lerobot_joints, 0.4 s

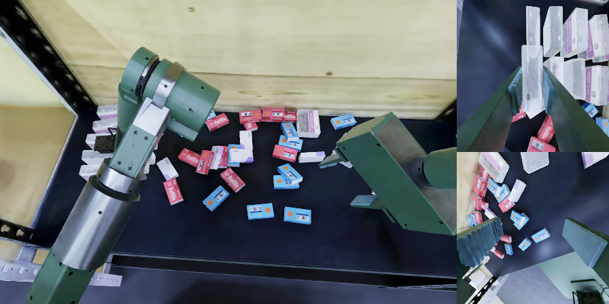R joints 124 -81 -109 -109 31 114 78, 416 -178 112, 28 25 -93, -65 -66 -38, 80. L joints -106 -116 120 -90 41 125 -114, 448 222 73, 3 40 -92, 99 11 8, 20. Camera 233 -5 547, 47 6 -88, 6 -100 -3
{"right_j1.pos": 123.8, "right_j2.pos": -80.8, "right_j3.pos": -108.8, "right_j4.pos": -108.8, "right_j5.pos": 30.9, "right_j6.pos": 114.1, "right_j7.pos": 78.4, "right_grip.pos": 93, "left_j1.pos": -106.0, "left_j2.pos": -116.4, "left_j3.pos": 120.2, "left_j4.pos": -89.9, "left_j5.pos": 40.7, "left_j6.pos": 125.1, "left_j7.pos": -114.4, "left_grip.pos": 24}

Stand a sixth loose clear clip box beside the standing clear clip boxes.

{"right_j1.pos": 124.5, "right_j2.pos": -81.1, "right_j3.pos": -108.9, "right_j4.pos": -108.3, "right_j5.pos": 30.7, "right_j6.pos": 114.6, "right_j7.pos": 78.6, "right_grip.pos": 92, "left_j1.pos": -108.2, "left_j2.pos": -115.2, "left_j3.pos": 119.2, "left_j4.pos": -81.5, "left_j5.pos": 35.7, "left_j6.pos": 124.0, "left_j7.pos": -118.3, "left_grip.pos": 0}
